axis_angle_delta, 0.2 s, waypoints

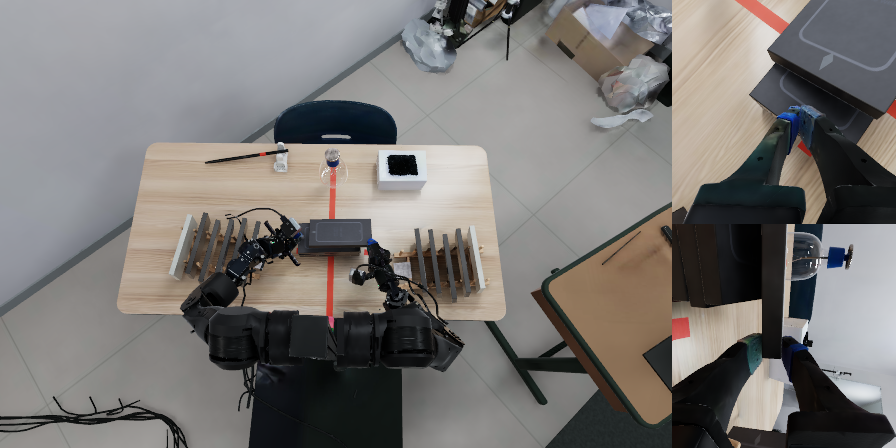R 298 -122 85, 91 33 -27, 28 2 96, 13. L 321 89 67, 46 -58 -67, -78 -62 0, 0. Camera -37 -37 1210, 33 1 -94, 1 -100 -1

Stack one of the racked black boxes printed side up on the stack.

right position: 0.0 0.2 -0.1; rotation: 0.56 -0.03 0.83 0.9; gripper: 3.2
